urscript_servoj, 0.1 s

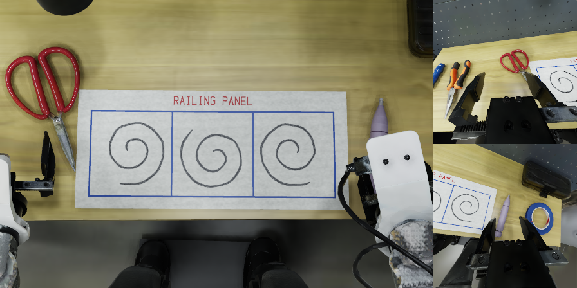R joints -4 -19 4 -7 -3 39 6, 242 -203 77, 67 -4 -74, 24 -94 26, 48. L joints -17 13 10 56 -1 -32 -5, 270 240 58, 89 8 -44, 1 -99 -15, 83. Camera 152 6 849, 15 -1 -99, 2 -100 1
servoj([-0.0672, -0.3337, 0.0692, -0.1189, -0.0493, 0.6723, 0.0964]) # right
rq_move(106) # right
servoj([-0.2906, 0.2319, 0.1739, 0.9737, -0.0164, -0.5631, -0.0916]) # left
rq_move(0) # left

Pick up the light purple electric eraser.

servoj([-0.0832, -0.5039, 0.2938, -0.1217, -0.2512, 0.6644, 0.1078]) # right
rq_move(107) # right
